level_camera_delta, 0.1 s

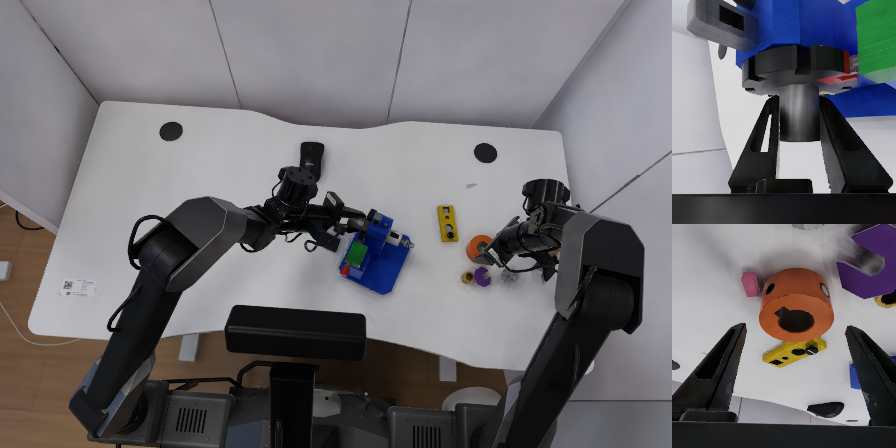R 346 894 311, -18 97 19, -72 0 -70, 75. L 56 854 351, 86 49 14, -30 72 -63, 26. Camera 947, 1 93 38, 100 -1 0

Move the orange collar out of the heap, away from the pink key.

R497512502499500500501 L500500500500500500488
